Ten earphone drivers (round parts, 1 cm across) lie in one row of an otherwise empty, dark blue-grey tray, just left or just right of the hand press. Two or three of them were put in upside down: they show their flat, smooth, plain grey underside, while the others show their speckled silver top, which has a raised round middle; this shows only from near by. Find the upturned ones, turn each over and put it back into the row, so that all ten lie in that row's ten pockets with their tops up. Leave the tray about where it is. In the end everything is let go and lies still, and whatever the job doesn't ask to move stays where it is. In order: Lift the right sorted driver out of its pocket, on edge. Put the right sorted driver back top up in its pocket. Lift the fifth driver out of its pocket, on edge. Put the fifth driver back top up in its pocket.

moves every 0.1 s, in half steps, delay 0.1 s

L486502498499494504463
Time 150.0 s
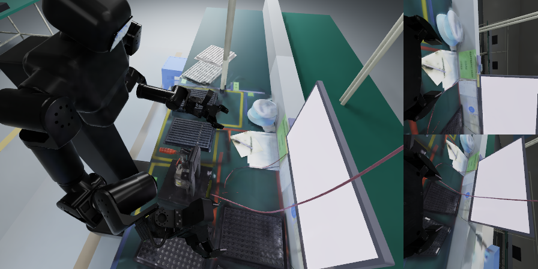C551 R521650285581557511512502401108e411648310 L541685422592528473472501404107e407647454

L471506497497486509463
L448510490496478515471e460488503
L433512489497472519490e454484504
L426516482495474521500
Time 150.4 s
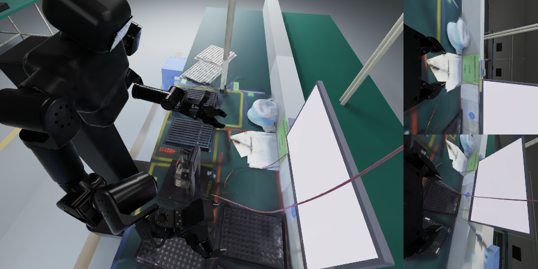C551 R521650285581557511512502401108e411648310 L534686423593535486485498401072e401646452

L426518482493472521500
L427522486493470521500e458486479
L427524486495470521500e466486489
L455516487498486512500
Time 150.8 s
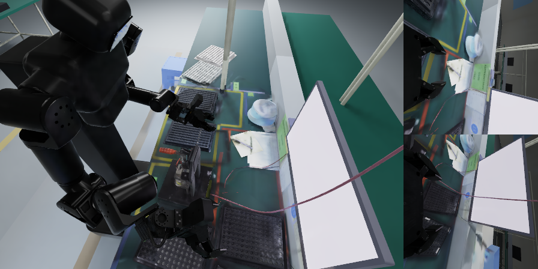C551 R521650285581557511512502401108e411648310 L519690421588548505508494401071e392643448

L457520485496486511500
L444528493496476515500e481492485
L454524489496482513500e493496505
L458528489498484512500
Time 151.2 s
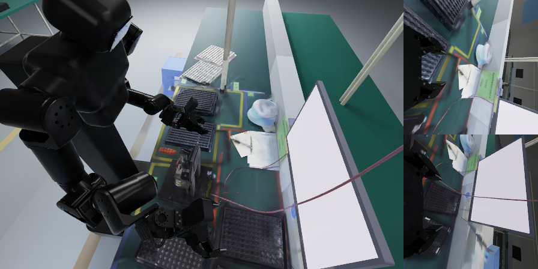C551 R521650285581557511512502401108e411648310 L509694419581556515523493403071e388641445

L448536492497478517500
L454532489496482515500e495498495
L454532493496482513500e501500504
L450538492496478515500
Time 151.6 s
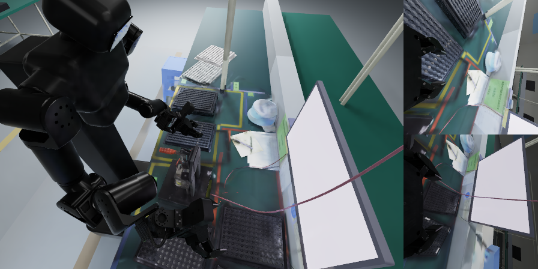C551 R521650285581557511512502401108e411648310 L500700418572564525537494407071e387641443

L453536487496482513500
L460534490498486511500e504502501
L461534494498484512500e509504507
L468528493500488510500
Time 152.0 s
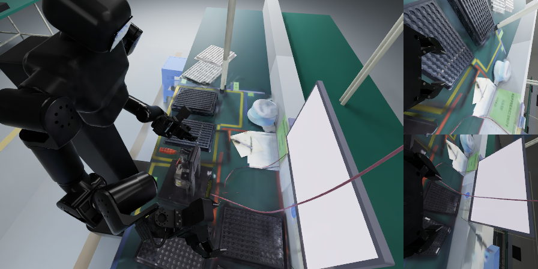C551 R521650285581557511512502401108e411648310 L491707417562571533550496413071e387641442

L477520494499490506500
L479518495499492506500e512506512
L483516497499494506500e518508523
L491512497498496502500
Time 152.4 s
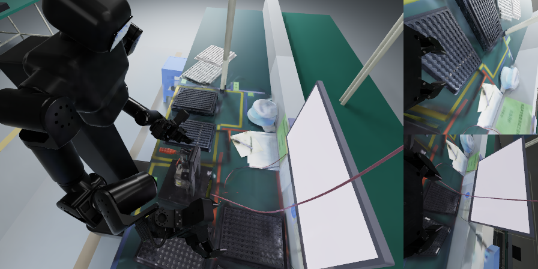C551 R521650285581557511512502401108e411648310 L486711416556575537557499418071e388641442

L489510496498496502500
L487512496499494504500e519508519
L486512498499494504500e525510528
L493508497500498502500
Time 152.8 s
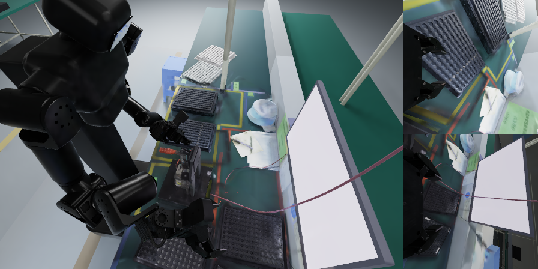C551 R521650285581557511512502401108e411648310 L483714416552576538560499420071e391642445

L493506497
L498504498e517506515
Le517506517
hold
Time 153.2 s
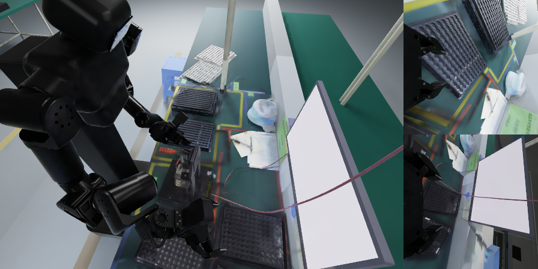C551 R521650285581557511512502401108e411648310 L482715416551577539561500421071e393643447

hold
hold
hold
L519502519512498488460
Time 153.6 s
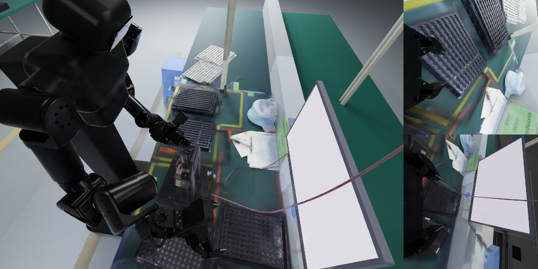C551 R521650285581557511512502401108e411648310 L483715416551577539561500420071e394644448

L539502538522498474460
L544506543523498470460e541516505
L544506543523498470478e552518506
L548504543526498471490
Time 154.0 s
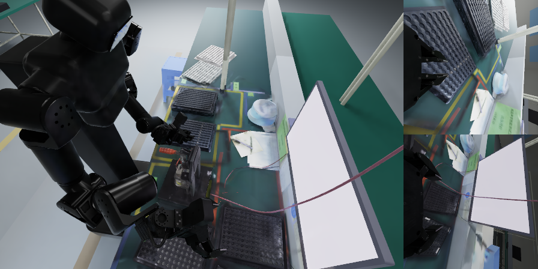C551 R521650285581557511512502401108e411648310 L490715423562560550563500422026e399646448

L540506536522498474500
L529506526513498482500
L524506522512498486500e542510499
L523502518512500486500e545510503
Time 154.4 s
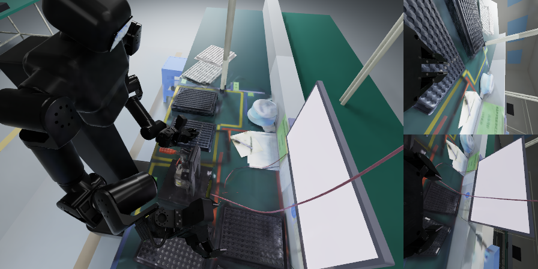C551 R521650285581557511512502401108e411648310 L496716430570542558564500423020e406648445

L525500516510502488500
L516500514509500490500
L514500510507498493500
L512502510505498493500
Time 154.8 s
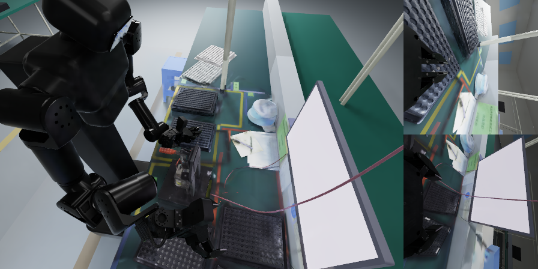C551 R521650285581557511512502401108e411648310 L500716433573533560564500423020e413649444

L510500509503500493500e524504500
L505506503e523502502
L504510499
L502510498
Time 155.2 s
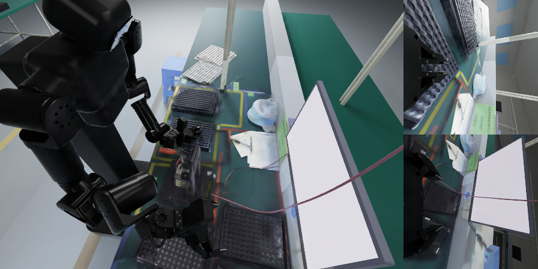C551 R521650285581557511512502401108e411648310 L501717435573529561564500423020e416650443

L502504498
hold
hold
hold
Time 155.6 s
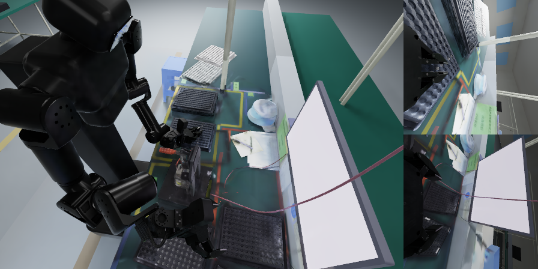C551 R521650285581557511512502401108e411648310 L501718435573529561564500423020e417650442

L500502498
L499506496
L498508498
L500506498
L500504500
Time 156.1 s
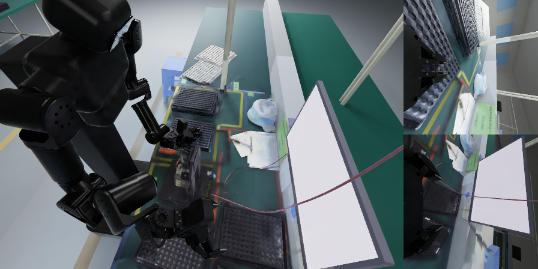C551 R521650285581557511512502401108e411648310 L501719434574529561564500423020e418650441

hold
L500500500500498500488e511500506
L500500500500498500488e511500506
L504498499502502500493
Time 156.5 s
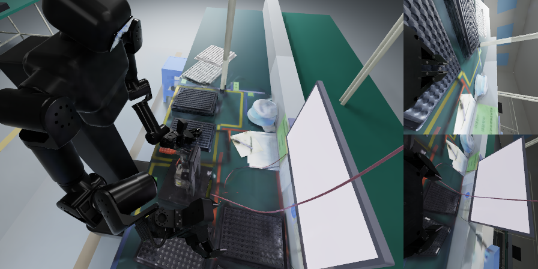C551 R521650285581557511512502401108e411648310 L501719434573529561564499424008e419650441

hold
hold
hold
hold
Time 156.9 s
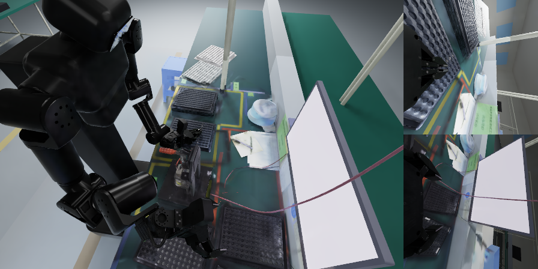C551 R521650285581557511512502401108e411648310 L501719434573529561564500423006e419650442

L500494500
L500488500
L500484500493500507500
L500484500488500514500
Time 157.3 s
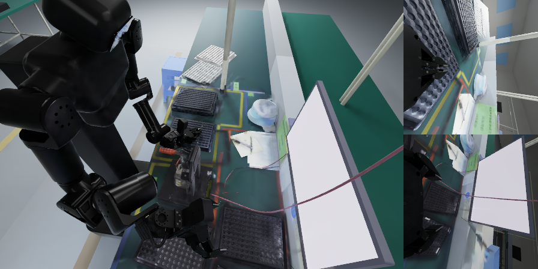C551 R521650285581557511512502401108e411648310 L501718435573531562565500424006e419650444

L500484500481500521500
L498486498476500526500
L496488501474502527500
L492492501474502527500
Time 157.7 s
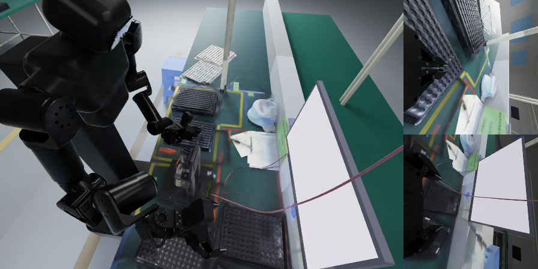C551 R521650285581557511512502401108e411648310 L501716435565551556565501424006e414648456

L490494502474500527500e478484540
L490494500474500527500e479486530
L486496502474500529500
L487494506476500528500
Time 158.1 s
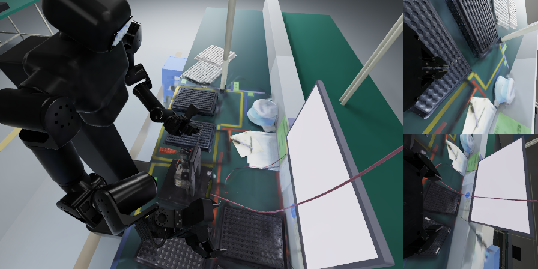C551 R521650285581557511512502401108e411648310 L498717434552574544564500423006e411645465

L487494504478500526500
L485496505478500526500e496488523
L485498505476500528500e497490519
L487498508476498528500
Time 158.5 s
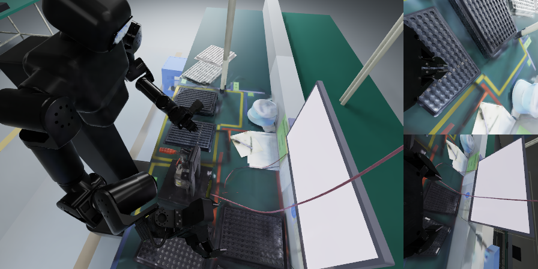C551 R521650285581557511512502401108e411648310 L493717434531591526564500423006e412642472

L491496510478498526500
L491498508478498526500
L495500507476500526500
L497506509476500528500
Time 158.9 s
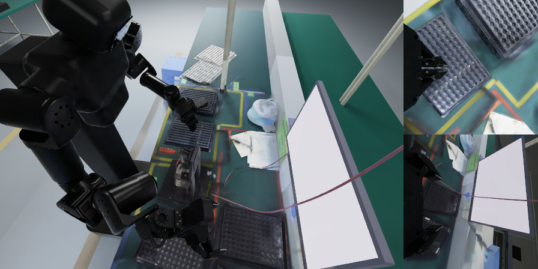C551 R521650285581557511512502401108e411648310 L489718434511599508564499423006e415640475

L504510512484500523500
L508512511487498518500
L505514507486498516500e539492518
L505510507492500511500e536488520
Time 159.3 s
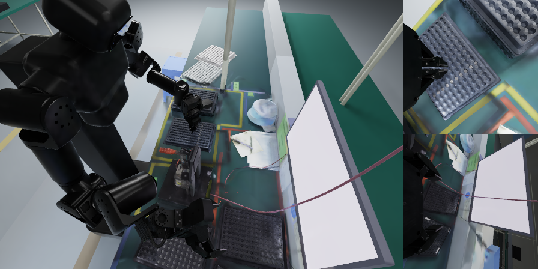C551 R521650285581557511512502401108e411648310 L489720435497600497565499424006e421640478

L505506505
hold
hold
hold
